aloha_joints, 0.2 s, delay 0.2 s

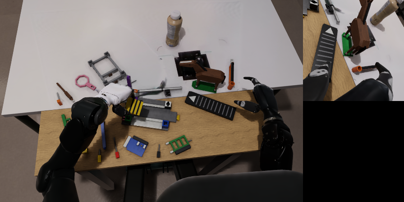R joints -18 -20 -12 -17 -44 25 33, 501 -291 141, 64 45 -62, 77 -38 52, 78, tips 0 70 174, -2 160 178, -14 100 120, -32 100 119, -50 102 118. L joints -46 27 -20 -13 44 17 -72, 465 112 148, -8 -32 -95, 94 -34 4, 51, tips -2 90 167, -6 153 175, 7 102 116, 26 106 115, 44 111 111. Camera 117 64 872, 44 -3 -90, -8 -100 0
[-0.796, 0.473, -0.348, -0.235, 0.759, 0.304, -1.253, 0.53, -0.002, 0.090, 0.167, -0.006, 0.153, 0.175, 0.007, 0.102, 0.116, 0.026, 0.106, 0.115, 0.044, 0.111, 0.111, -0.311, -0.351, -0.209, -0.304, -0.776, 0.433, 0.579, 0.78, 0.000, 0.070, 0.174, -0.002, 0.160, 0.178, -0.014, 0.100, 0.120, -0.032, 0.100, 0.119, -0.050, 0.102, 0.118]

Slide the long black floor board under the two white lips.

[-0.688, 0.587, -0.359, -0.213, 0.716, 0.279, -1.138, 0.03, -0.002, 0.090, 0.167, -0.006, 0.153, 0.175, 0.007, 0.102, 0.116, 0.026, 0.106, 0.115, 0.044, 0.111, 0.111, -0.399, -0.234, -0.274, -0.288, -0.997, 0.444, 0.877, 0.78, 0.000, 0.070, 0.174, -0.002, 0.160, 0.178, -0.014, 0.100, 0.120, -0.032, 0.100, 0.119, -0.050, 0.102, 0.118]
